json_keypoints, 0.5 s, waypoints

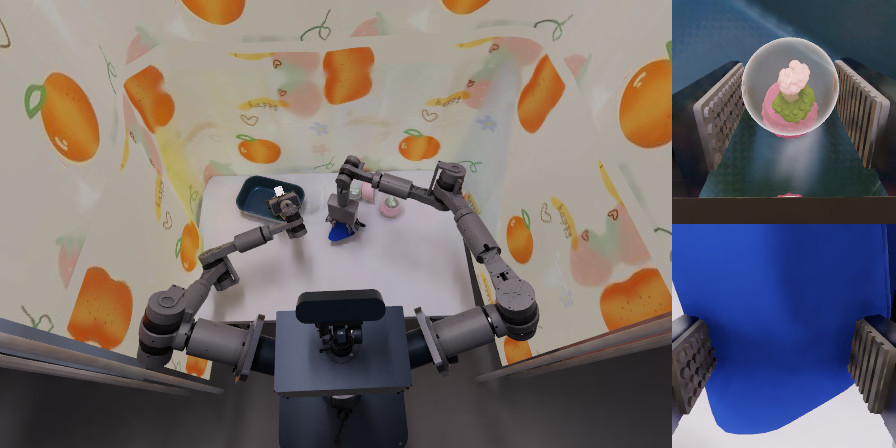R 446 -28 39, 1 0 -100, -42 -91 -1, 53. L 585 205 48, 61 22 -76, 35 -94 1, 44. Camera -178 7 1304, 46 -1 -89, -4 -100 -1
{"right": {"points": [444.9, -28.3, 159.0, 461.4, 5.2, 39.3, 431.1, -61.0, 38.8]}, "left": {"points": [512.6, 178.8, 140.0, 596.6, 174.8, 48.6, 574.4, 234.7, 48.0]}}

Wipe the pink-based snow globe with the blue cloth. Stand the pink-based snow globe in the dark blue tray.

{"right": {"points": [444.8, -28.4, 158.6, 465.7, 14.8, 39.0, 426.6, -70.9, 38.3]}, "left": {"points": [513.0, 179.2, 141.3, 599.7, 168.0, 50.2, 572.4, 242.0, 49.2]}}
